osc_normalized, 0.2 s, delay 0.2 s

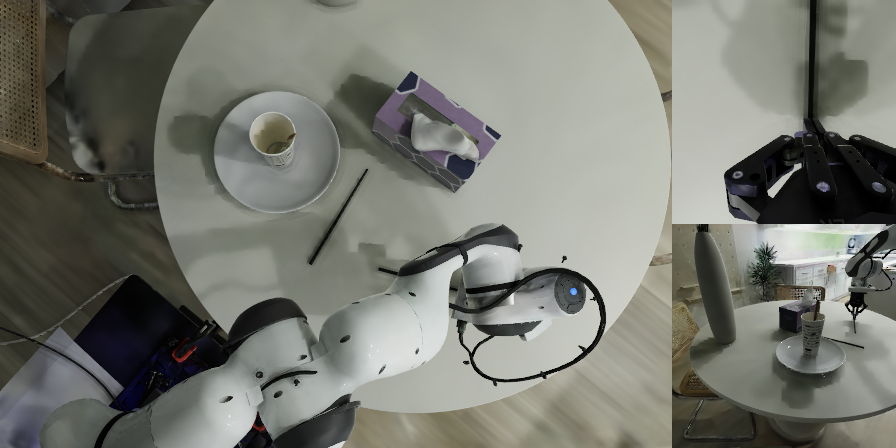R 602 -302 15, -13 24 -96, 92 39 -3, 6. Camera 380 -119 1321, 13 9 -99, 61 -79 0

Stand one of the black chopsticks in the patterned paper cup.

[-0.001, 0.031, 0.193, 0.000, -0.003, 0.041, 1.00]
